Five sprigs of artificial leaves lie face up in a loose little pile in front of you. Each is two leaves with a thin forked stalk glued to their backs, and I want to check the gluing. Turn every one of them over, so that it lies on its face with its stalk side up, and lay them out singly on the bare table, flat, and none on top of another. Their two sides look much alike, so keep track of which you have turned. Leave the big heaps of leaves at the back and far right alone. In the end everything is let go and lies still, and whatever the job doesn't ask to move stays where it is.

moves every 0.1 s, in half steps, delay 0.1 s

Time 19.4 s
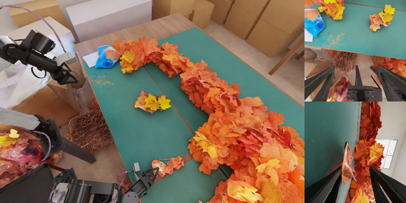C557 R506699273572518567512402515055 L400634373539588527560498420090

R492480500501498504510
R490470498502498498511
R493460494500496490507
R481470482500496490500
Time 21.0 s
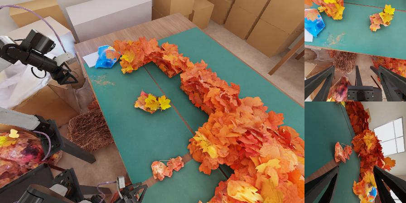C557 R489686258575517565542413475071 L400634373539588527560498420090

R497504505618524602500
R497504505619524603500
R497504505619524603500
R497504505618524602500
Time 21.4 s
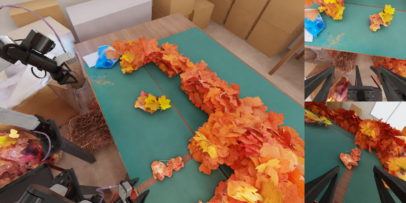C557 R488685259575517564566475429071 L400634373539588527560498420090

R499500504618524602500
R499498504618524600500
R499498504618524600500
R499498504616524600500
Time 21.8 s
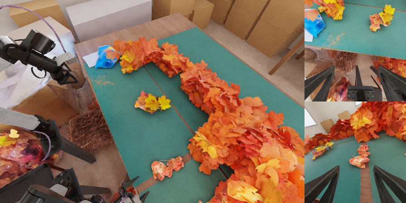C557 R488685259575517563551546427071 L400634373539588527560498420090

R508494532587510584495
R514492562559494568495
R519486567536486544493
R524478572524482534493
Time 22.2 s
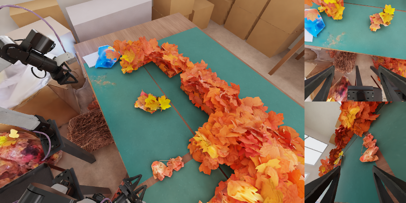C557 R489685264570520568526582449065 L400634373539588527560498420090

R526484573517482534493
R523486568512482529493
R524484572508482530493
R523484574508482532493
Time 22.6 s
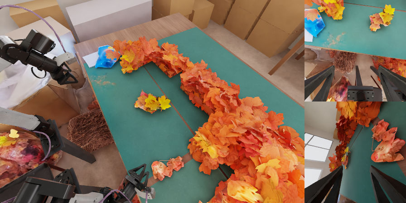C557 R492683276558524578517590459055 L400634373539588527560498420090

R523482568506484528493
R522482572504484529493
R521488576503482533495
R521490574502482531500
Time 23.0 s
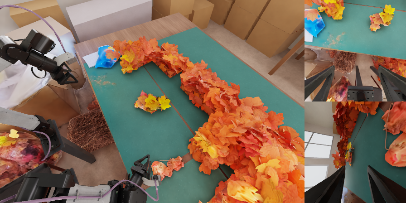C557 R496680287546529584509593463045 L400634373539588527560498420090

R520498580500482529500
R516510581500482531500
R516510587500478531500
R515506564499484522500
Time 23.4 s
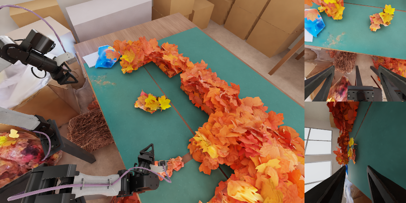C557 R500679302530534589500594465044 L400634373539588527560498420090

R514502562503484517500
R512504570505482515500
R516502589507476514500
R509498573506478509500
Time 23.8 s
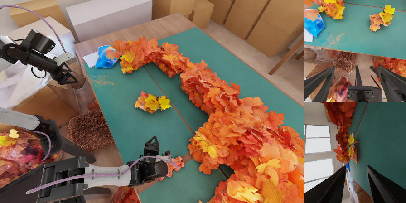C557 R503680310521535591496593465044 L400634373539588527560498420090

R507496573509476506500
R509496575511474504500
R516498591514470503500
R504498577512476502500
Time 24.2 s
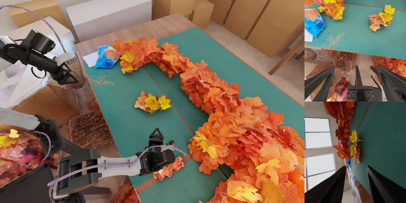C557 R506681323509532594498595468044 L400634373539588527560498420090

R500496576511476504500
R504494577511474504500
R516494591514470503500
R505498573512474502500
